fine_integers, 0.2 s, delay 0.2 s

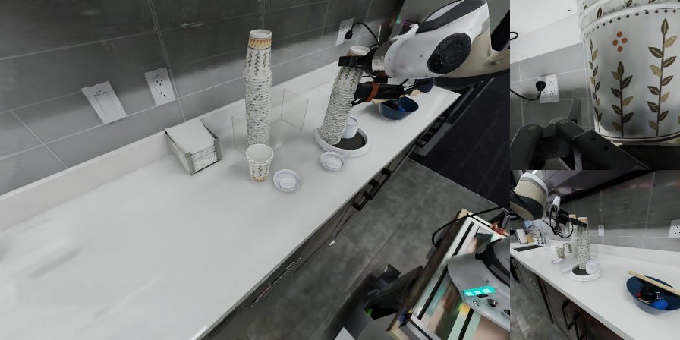R 632 -126 310, 78 -49 -39, 56 82 8, 87. Camera 271 601 579, 52 -43 -74, -63 -77 0
63223,-12637,30974,6337,18785,-3101,8704

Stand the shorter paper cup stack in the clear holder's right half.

63324,-12500,30929,6299,18840,-3106,8760
